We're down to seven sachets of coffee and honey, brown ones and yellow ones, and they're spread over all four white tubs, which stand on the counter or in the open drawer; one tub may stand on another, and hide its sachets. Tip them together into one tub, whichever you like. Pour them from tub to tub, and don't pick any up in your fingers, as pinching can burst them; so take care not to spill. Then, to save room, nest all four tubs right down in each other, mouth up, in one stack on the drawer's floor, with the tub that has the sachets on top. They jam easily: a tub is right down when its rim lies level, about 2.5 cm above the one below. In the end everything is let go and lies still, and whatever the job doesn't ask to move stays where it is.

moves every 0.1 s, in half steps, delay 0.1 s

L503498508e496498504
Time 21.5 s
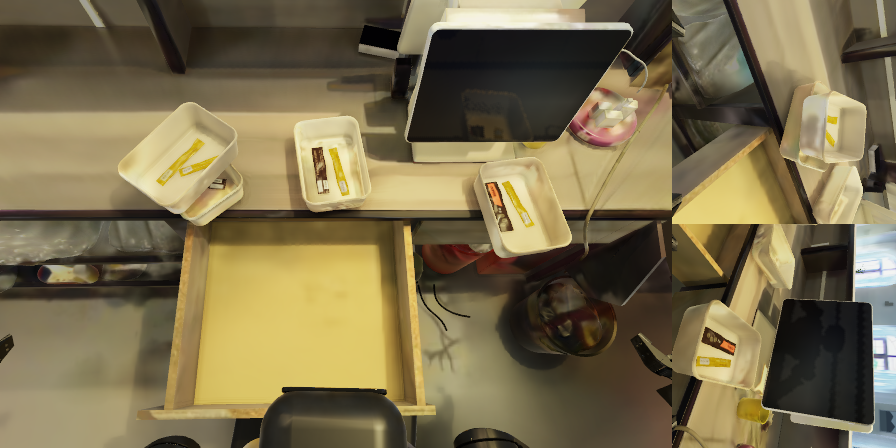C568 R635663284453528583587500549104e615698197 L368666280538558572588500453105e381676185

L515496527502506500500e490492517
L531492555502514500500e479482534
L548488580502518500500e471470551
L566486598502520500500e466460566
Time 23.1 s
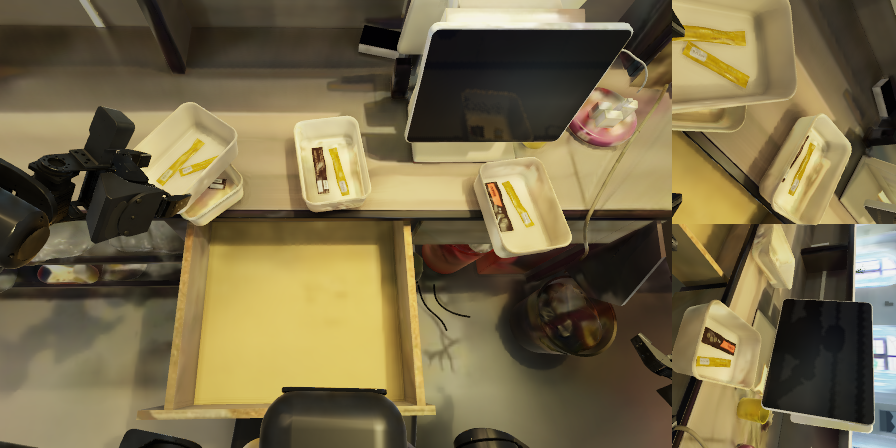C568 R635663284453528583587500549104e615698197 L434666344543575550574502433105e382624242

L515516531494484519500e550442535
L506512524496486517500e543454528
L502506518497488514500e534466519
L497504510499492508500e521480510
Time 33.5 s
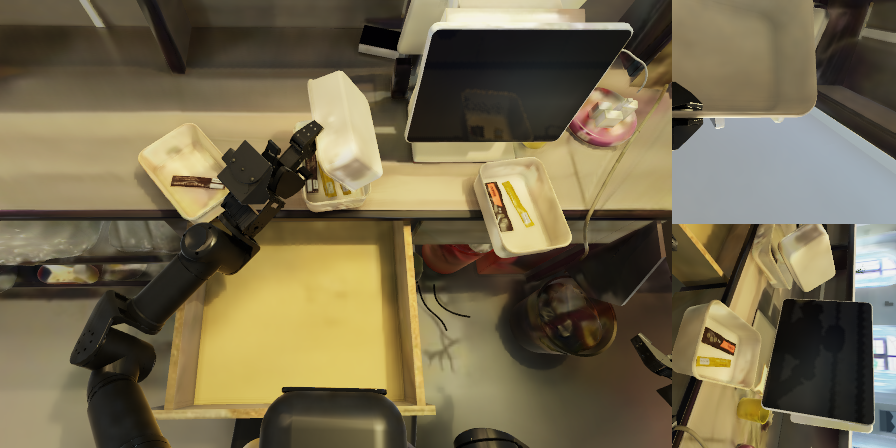C568 R635663284453528583587500549104e615698197 L500657365568464564461409490004e406692265

L617460358545540546496e476442522
L625488319554546559496e468426521
L611530294559550569496e461412516
L580582285562550576496e459404508
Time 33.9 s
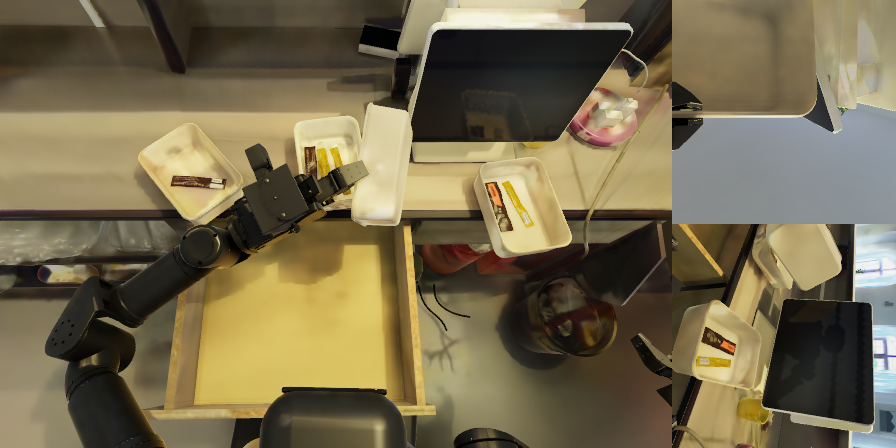C568 R635663284453528583587500549104e615698197 L524655330594481527492408463004e400679268

L531626300562546582496e455402496
L483656325560542585496e456404484
L438664359556538583496e458410476
L405656395552530577496e461420468
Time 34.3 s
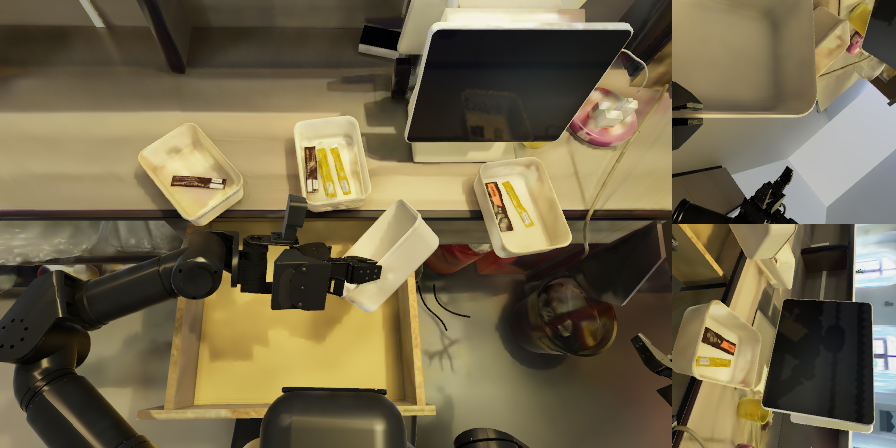C568 R635663284453528583587500549104e615698197 L524681298596528502520433428004e392662266

L387636429547524568496e464432461
L387610453540520558496e470446461
L401580471533514547496e477460466
L424552483523508534496e483472471
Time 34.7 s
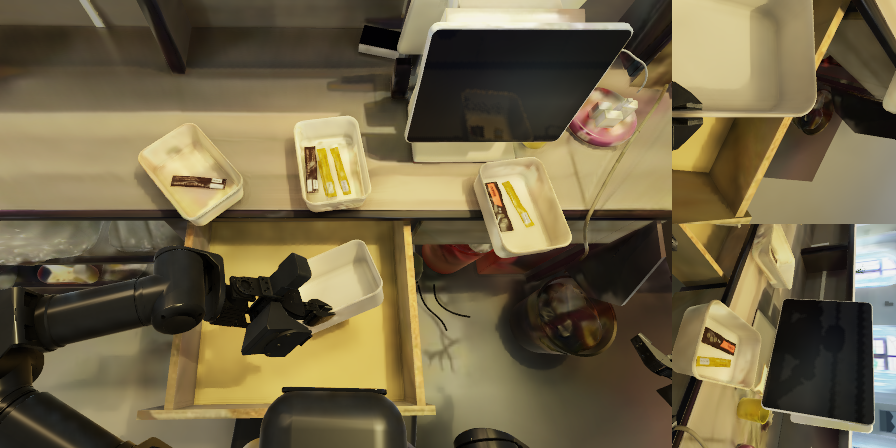C568 R635663284453528583587500549104e615698197 L501707285573568503530473408004e385650259

L455528490514504519496e490484481
L482510496505502508496e495494492
L496502498
hold
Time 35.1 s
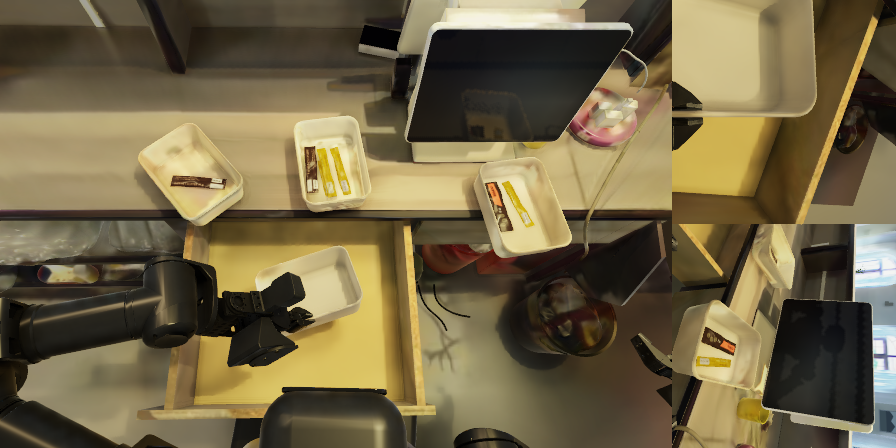C568 R635663284453528583587500549104e615698197 L493713283564576507530484406004e383646256

hold
hold
L500508502504502500496e500500502
L500528504508504503496e505500508
L500552500513510509496e512498517
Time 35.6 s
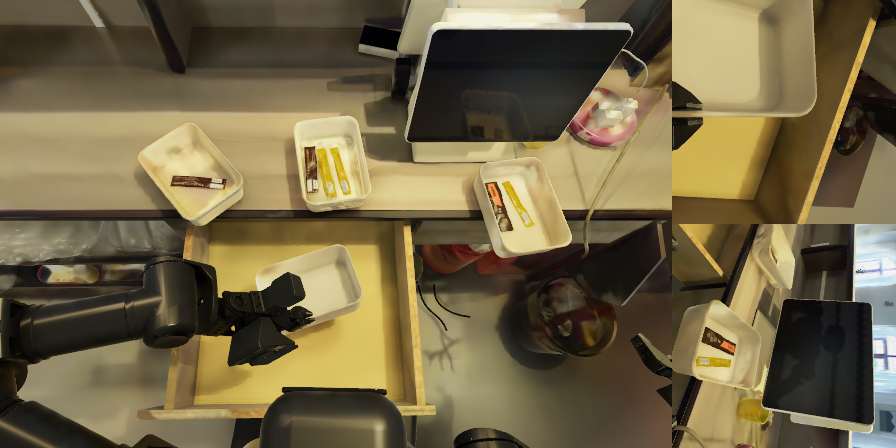C568 R635663284453528583587500549104e615698197 L493715284564577509529487405004e383646257

L497570494517516510496e516494525
L493580487517520510496e518492524
L488582475517522512496e518490524
L485576467517524510496e518490522
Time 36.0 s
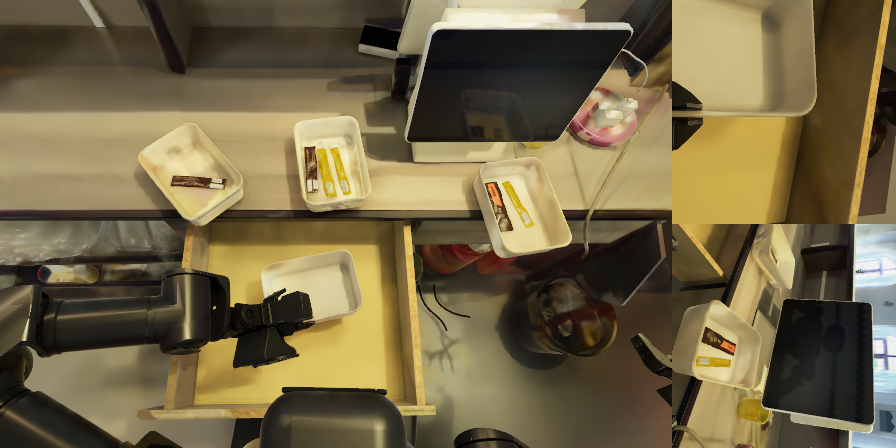C568 R635663284453528583587500549104e615698197 L492730284559580513516504401004e387645261

L484564463513524507496e516488519
L484550463509520507496e513490515
L487530473504514504496e509494509
L495512486500506500496e502496502
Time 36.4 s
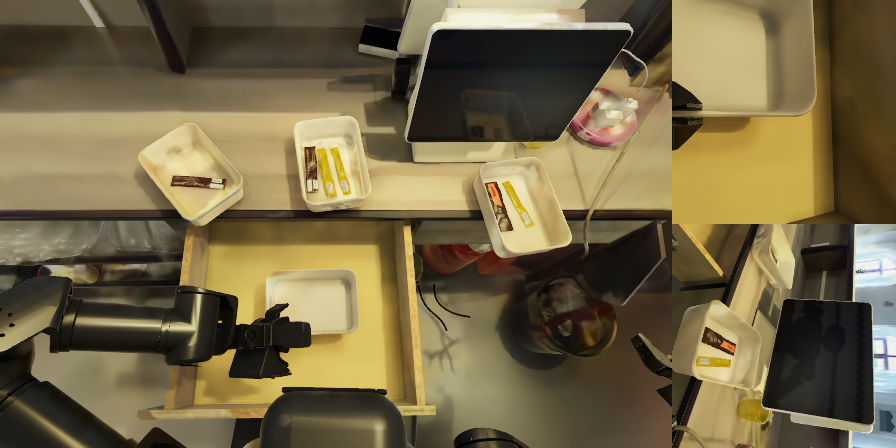C568 R635663284453528583587500549104e615698197 L490739278558581511501512401004e389643264

L498504496
hold
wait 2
L500512498
L500522500
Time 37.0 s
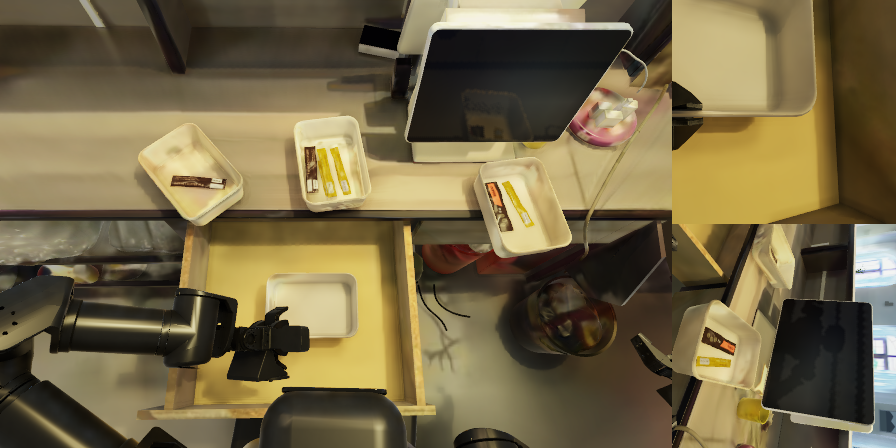C568 R635663284453528583587500549104e615698197 L490740278558581510501512401004e390644265

L498530498
L500530498
L500524498
L500518498
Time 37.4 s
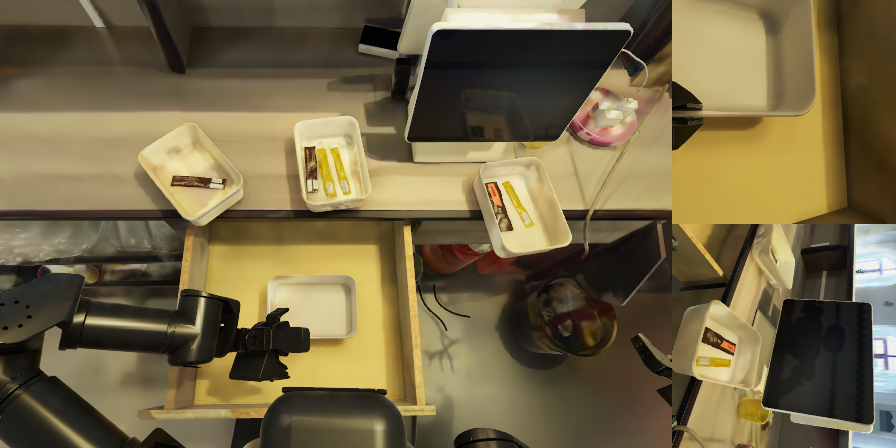C568 R635663284453528583587500549104e615698197 L489746277558581510501512401004e391646266

L500510500
L500504500
L498502500500500502536
L498502498500500502536
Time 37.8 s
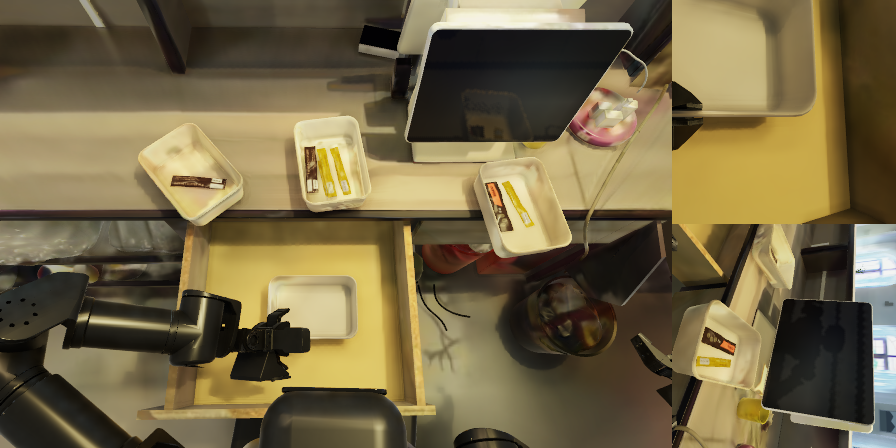C568 R635663284453528583587500549104e615698197 L490747277558581510501512401007e391647267

L498502500502500502528
L500500500502500500510
hold
hold
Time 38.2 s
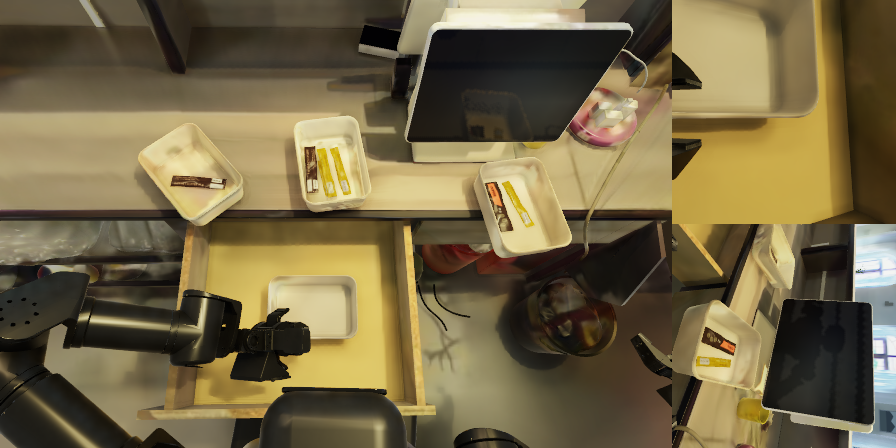C568 R635663284453528583587500549104e615698197 L489747278557581511501513401038e391647267

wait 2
L500488500
L500476500
L493442511
L488416521
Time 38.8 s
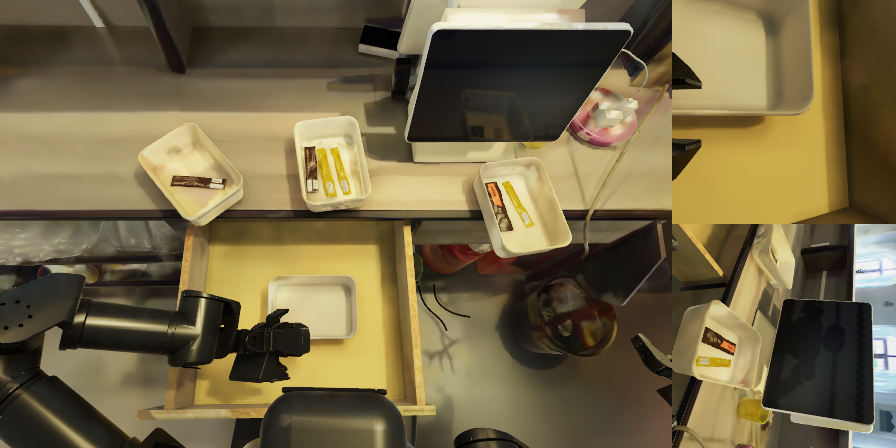C568 R635663284453528583587500549104e615698197 L489743277557581510501511401038e390645265

L482404538
L474406547
L469406553
L469406553
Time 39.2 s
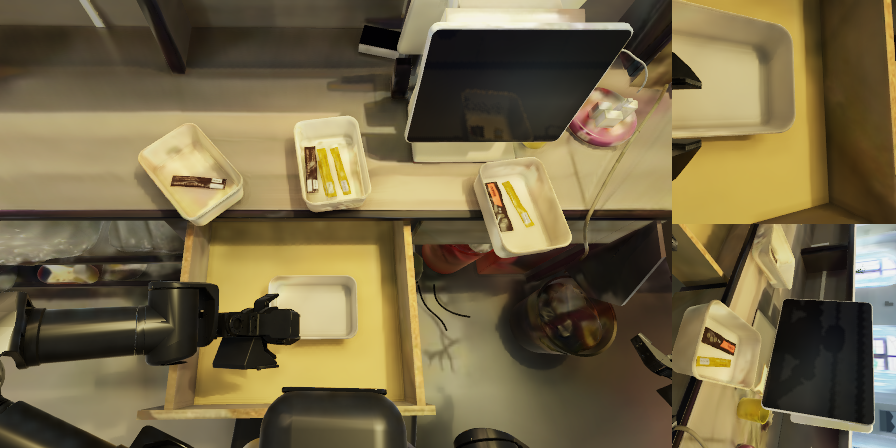C568 R635663284453528583587500549104e615698197 L484725283557581509500511401038e384636255

L469406555
L469406555
L469406555
L467404555
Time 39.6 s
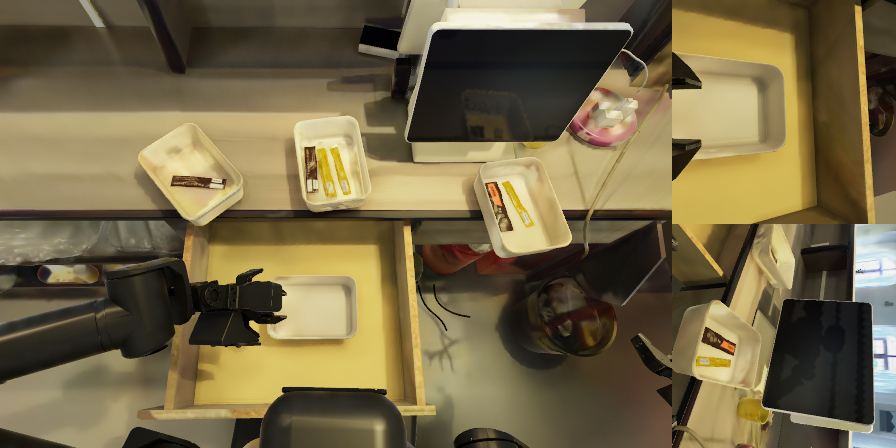C568 R635663284453528583587500549104e615698197 L477705293557581509500511401038e380631245

L467406553
L469408553
L478434538
L487458527
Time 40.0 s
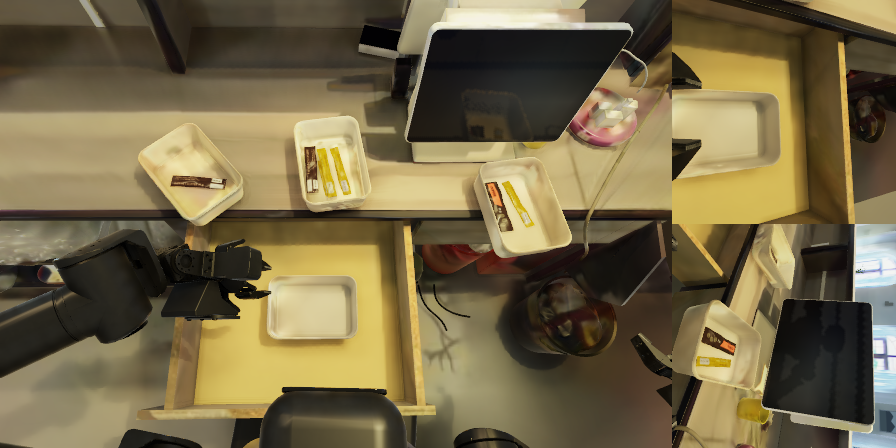C568 R635663284453528583587500549104e615698197 L471688301558581510500512401038e379628241

L493482513
L497490508
L498496502
L498496502
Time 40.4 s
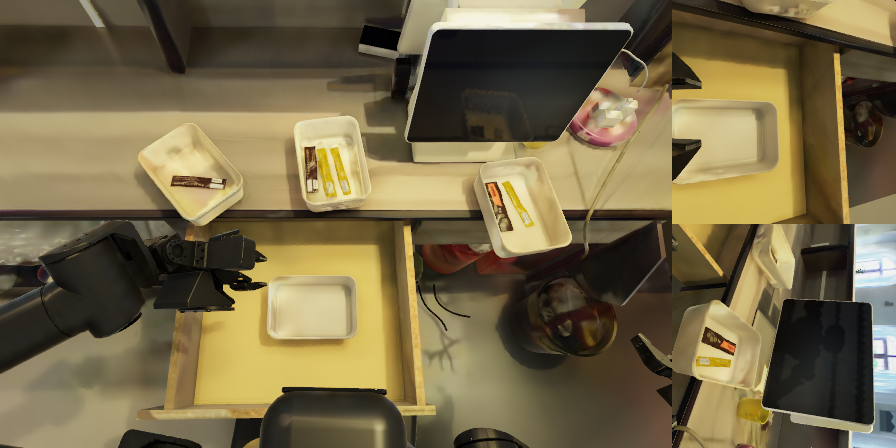C568 R635663284453528583587500549104e615698197 L471686303558581511501512401038e380627241

L498498502
L500498502
hold
L499496508e504496504
L495494529504502504500e509490513
L491490557511506507500e516484523
L486488580515510509500e523482534
L481486598519514514500e530480541
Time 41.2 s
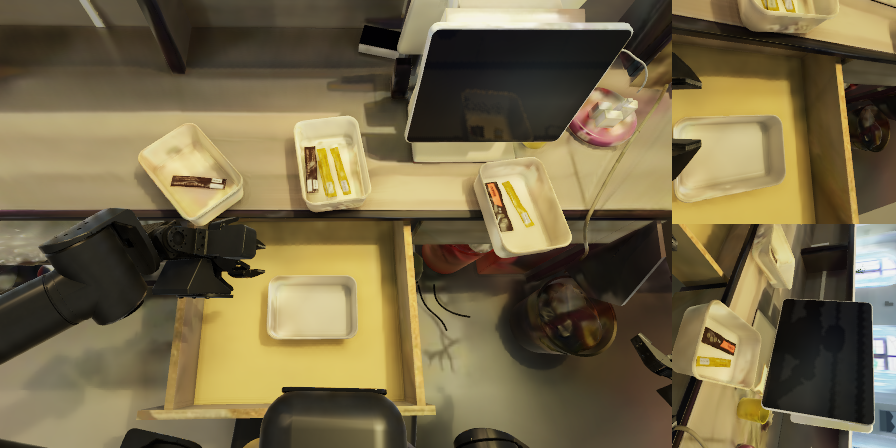C568 R635663284453528583587500549104e615698197 L469684311555582513497518402038e382624244

L475490611522516520500e537478553
L473494615523522526500e546480560
L467500618521524534500e552484565
L463506616520528540500e559490569
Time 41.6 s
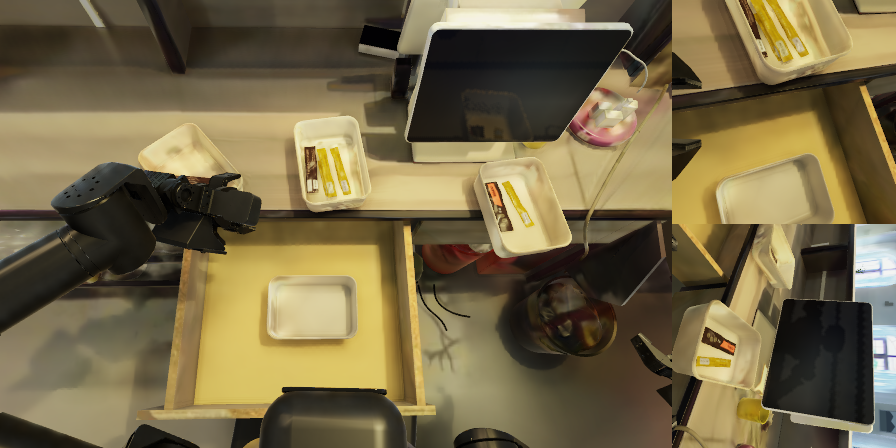C568 R635663284453528583587500549104e615698197 L464682333542588520477531408038e390620254

L458512609516530545500e563496570
L453518601513528551500e567504568
L453518593511528555500e571510566
L452518583507526556500e570516562
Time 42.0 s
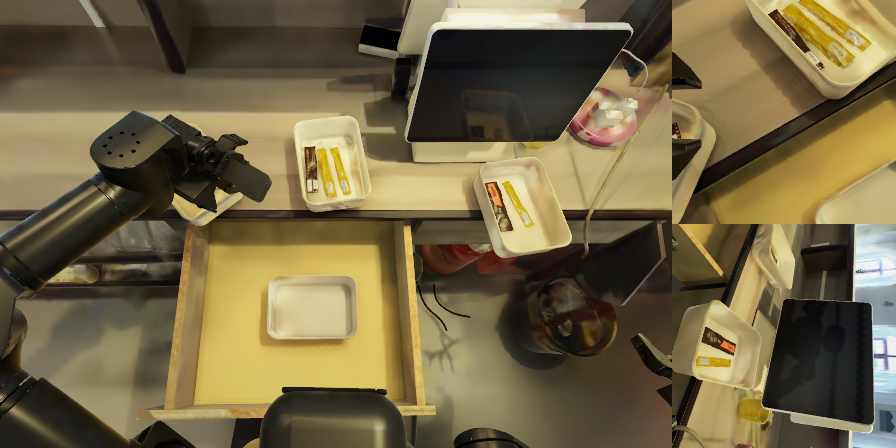C568 R635663284453528583587500549104e615698197 L455685354513596524446528420038e403619268

L451516571503522556500e567520554
L454512561503518552500e563524546
L462508548502514546500e554522537
L467504535500510538500e545522530
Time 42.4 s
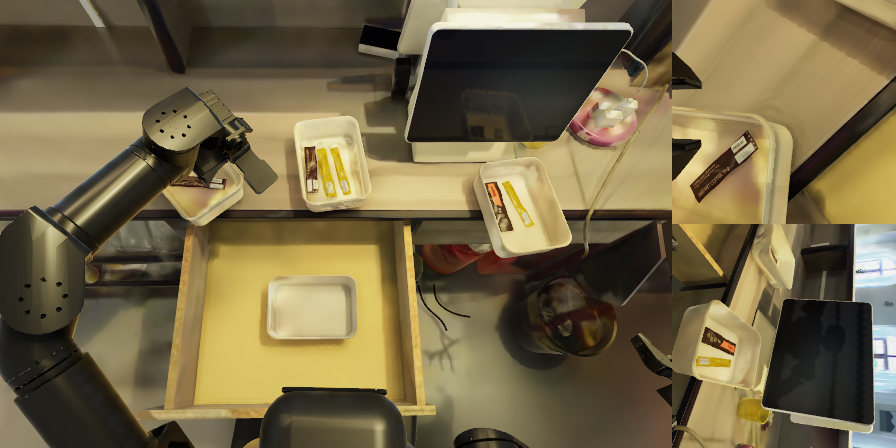C568 R635663284453528583587500549104e615698197 L444687369475593528427501432038e417623278

L478502524499508528500e536518521
L485502515500504516500e521510512
L495504507e509506505
L498504500
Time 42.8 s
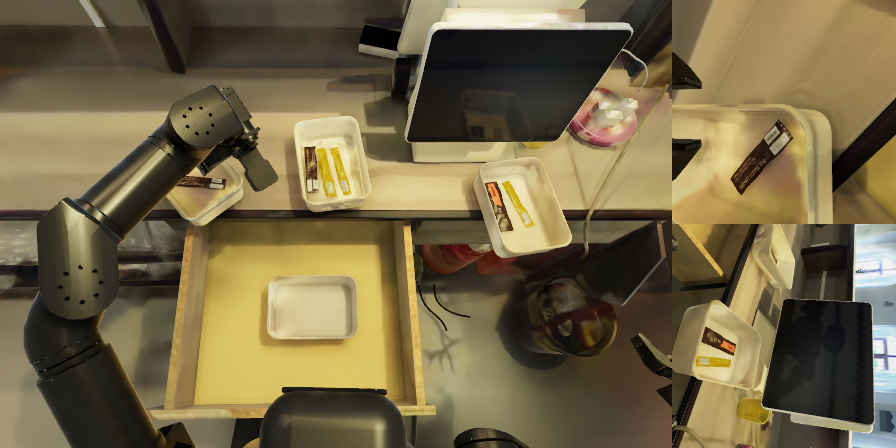C568 R635663284453528583587500549104e615698197 L441687373464588529425491434038e423625282

L500504498
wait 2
L500514500
L500526500
L500524500
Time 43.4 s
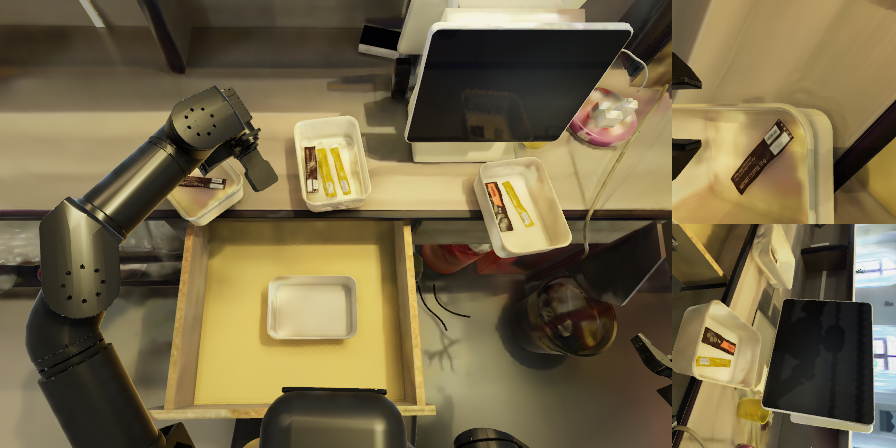C568 R635663284453528583587500549104e615698197 L441689373464588529425491435038e423626282

L498524500
L498528500
L498534498
L496534498
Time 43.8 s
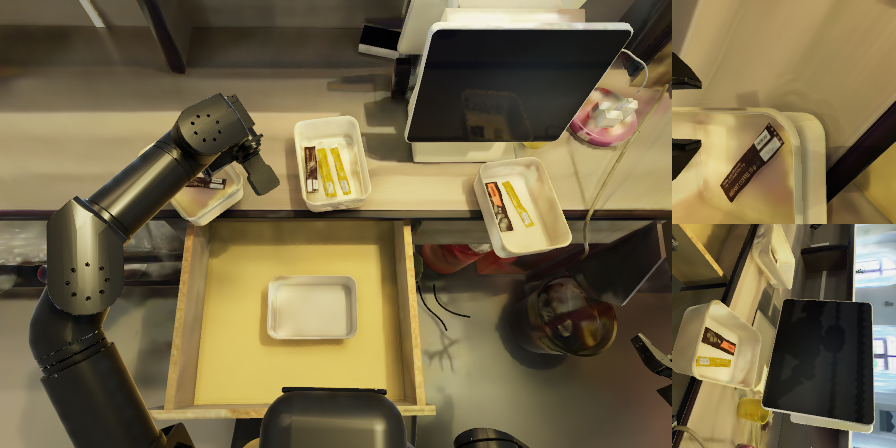C568 R635663284453528583587500549104e615698197 L441694373464588529425491435038e423628283

L496524498
L498522498
L498522500
L498524500
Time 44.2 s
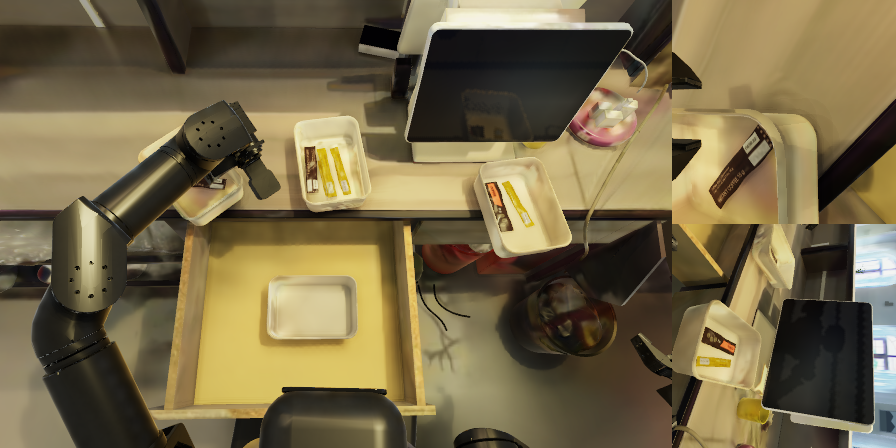C568 R635663284453528583587500549104e615698197 L441698373464589529425491435038e422630283

L498516498498500500461
L498508498498500500461
L498502500500500500473
L500502500500500500492
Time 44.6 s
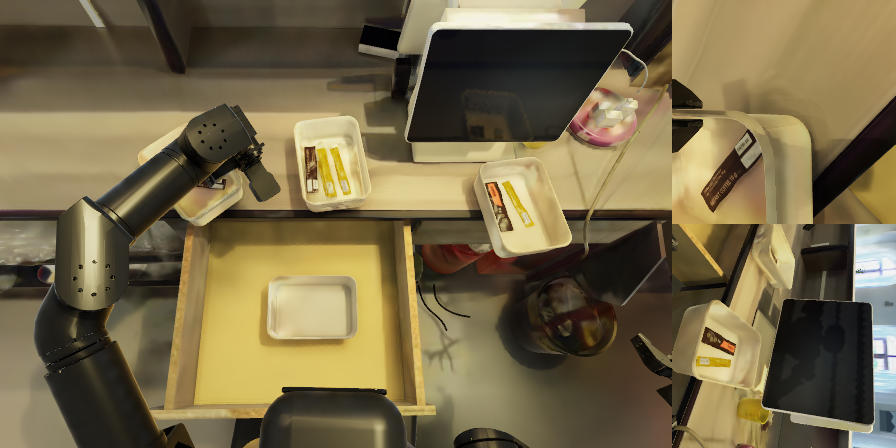C568 R635663284453528583587500549104e615698197 L441699373464589529425491435004e422631284

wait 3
L500496500
L500488500
L500468500
L498448502
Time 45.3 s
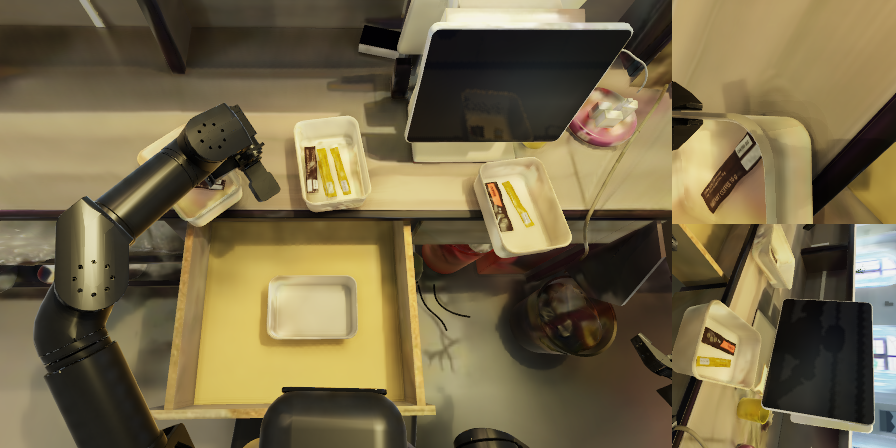C568 R635663284453528583587500549104e615698197 L440698373464589528425490435004e422630283

L500454504
L502468504
L502486502
L502490502
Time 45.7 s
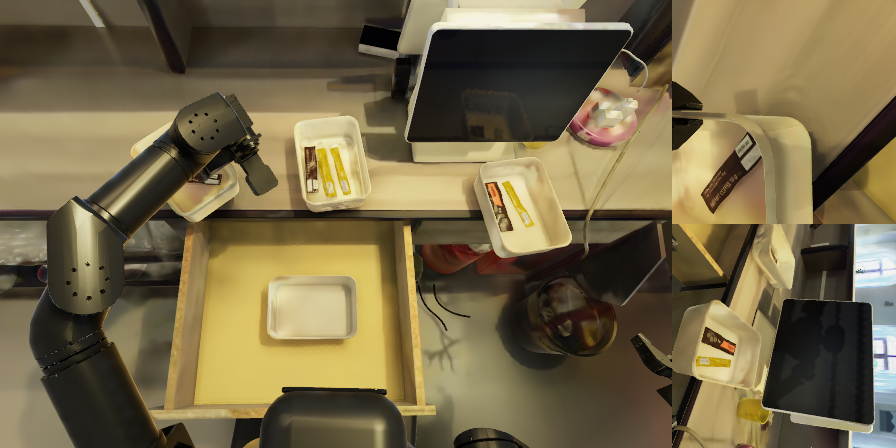C568 R635663284453528583587500549104e615698197 L440692373464589528425490435004e423628283

L502494500
L502494500
L502494500
L502494502
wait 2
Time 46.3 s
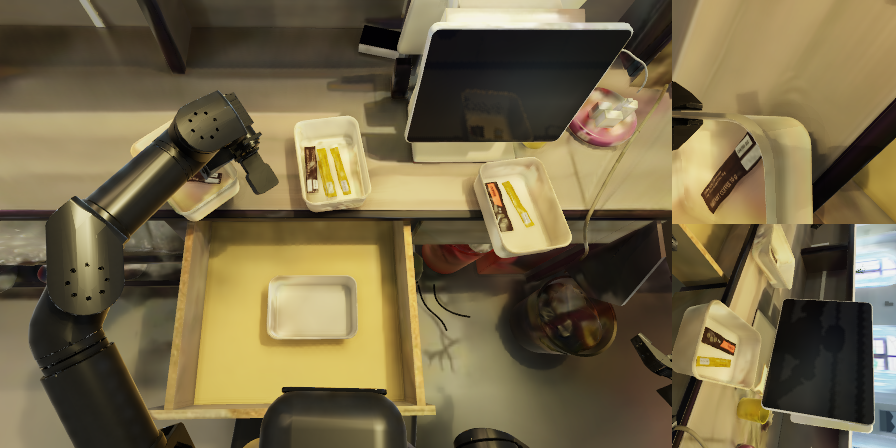C568 R635663284453528583587500549104e615698197 L441691373464589529425490435004e423627283

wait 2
L531480509506506495496e508496501
L613430529518520482496e526484501
L713366542533538469496e553468503
L776316528542550458496e568458499
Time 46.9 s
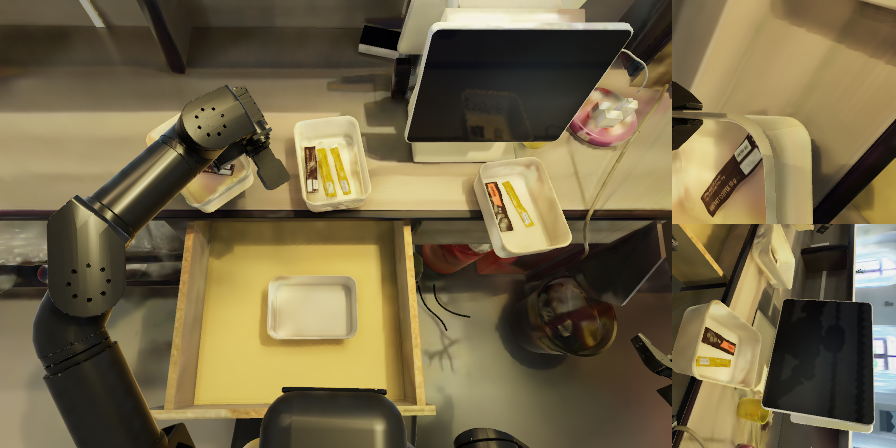C568 R635663284453528583587500549104e615698197 L463678378479588543416507446004e427625283

L672378508526532473496e540474498
L657378487524530476496e538476494
L676364475527534469496e542476494
L663376464522532474496e539476492
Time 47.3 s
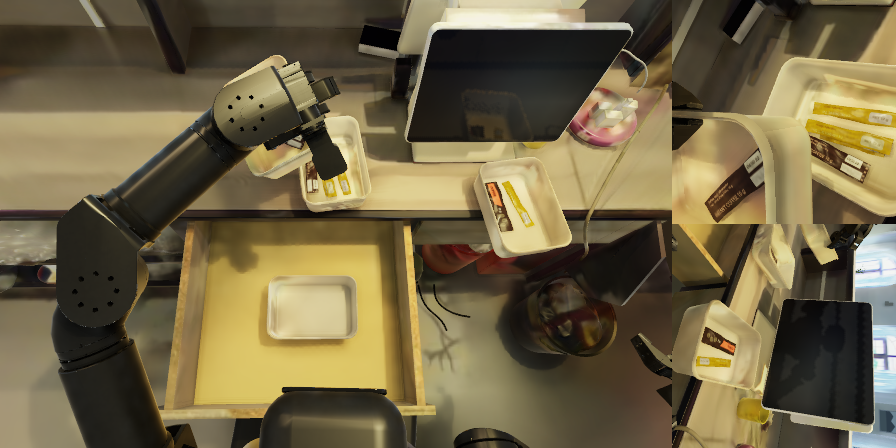C568 R635663284453528583587500549104e615698197 L497653378507579560410531469004e436620283

L561446484509512489496e516490496
L506490501
L496500502
L496502502
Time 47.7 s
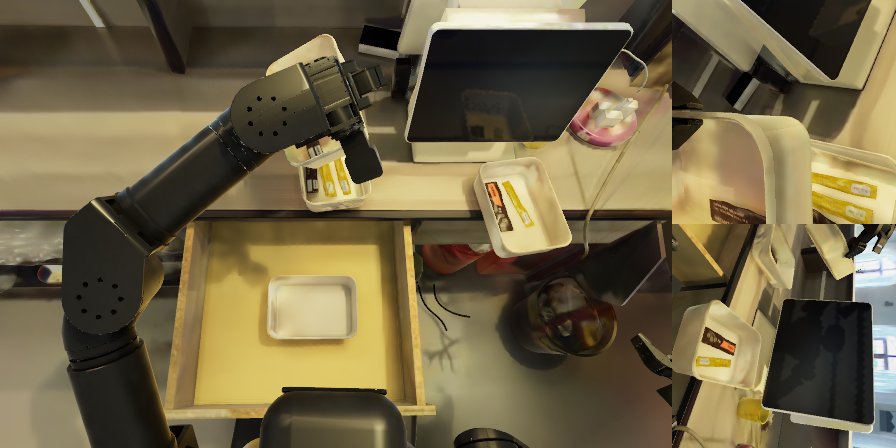C568 R635663284453528583587500549104e615698197 L512642374519574564411540480004e440617282

L496502502
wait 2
L506510501499502494496e494508503
L524528500496508480496e481526512
L544548496495514464496e464552520
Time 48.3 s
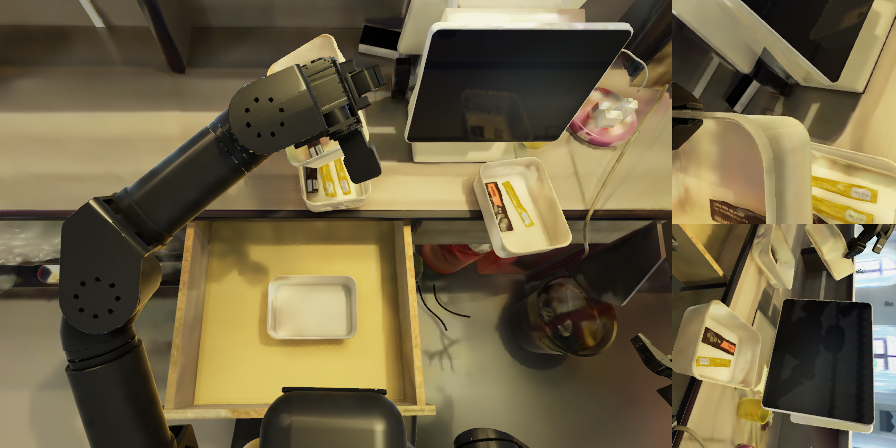C568 R635663284453528583587500549104e615698197 L514644375526573563413546482004e437621283

L557556490495518450496e446574521
L557550483496518440496e437588518
L544530478498516436496e433594510
L524510480502512438496e434594500
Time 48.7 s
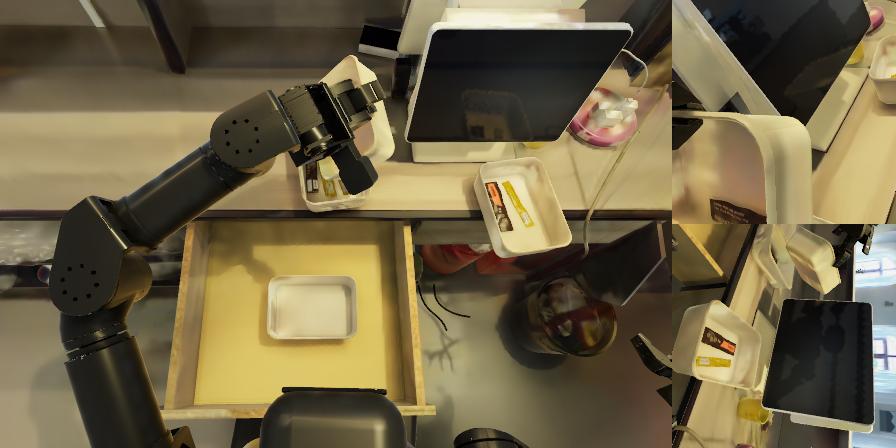C568 R635663284453528583587500549104e615698197 L524652373560555558437577491004e426635285

L508496481505506443496e441584494
L496492484504502455496e455564490
L495492488501502474496e473538493
L497494494501500490496e490516497
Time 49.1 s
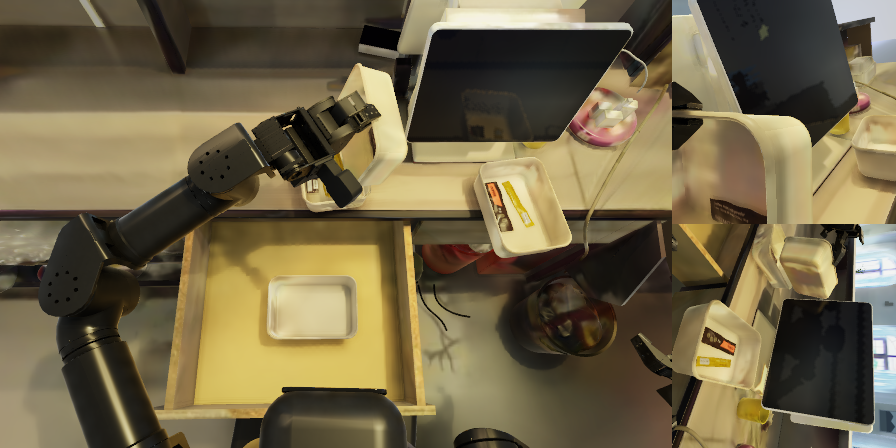C568 R635663284453528583587500549104e615698197 L524651371575532557464593494004e417648285

L502494498
L502496498
hold
hold
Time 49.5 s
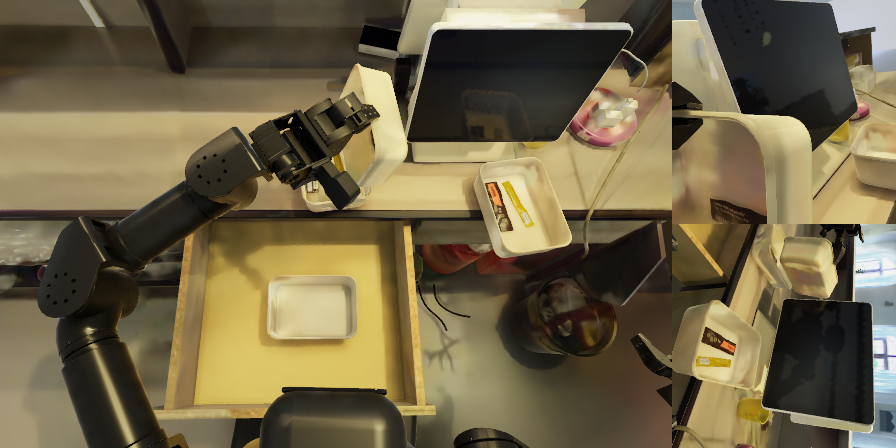C568 R635663284453528583587500549104e615698197 L524651371575531558466594495004e416650284

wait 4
L500500500500502498496e498504500
L498504500501504488496e494516497
L492510503502504476496e485532493
L484518502501504468496e477548488
L480520496502506460496e474558484
